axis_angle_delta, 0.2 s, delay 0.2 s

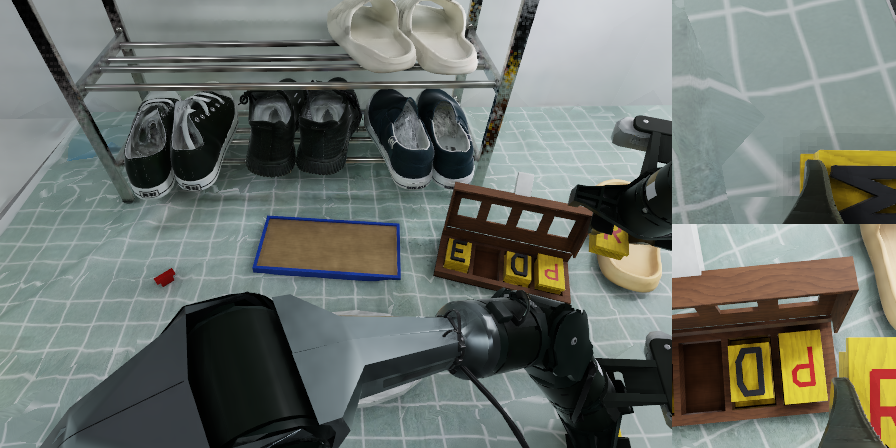R 347 -308 155, 46 -20 -87, -40 -92 0, 36. L 151 -266 32, -13 -58 -80, -97 24 -1, 47. Camera 2 35 527, 69 0 -72, -1 -100 0

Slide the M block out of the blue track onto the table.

right position: 0.0 0.0 0.0; rotation: 0.19 0.50 -0.84 0.1; gripper: 2.6
left position: -0.2 0.0 -0.3; rotation: -0.20 0.97 -0.15 0.5; gripper: 3.6
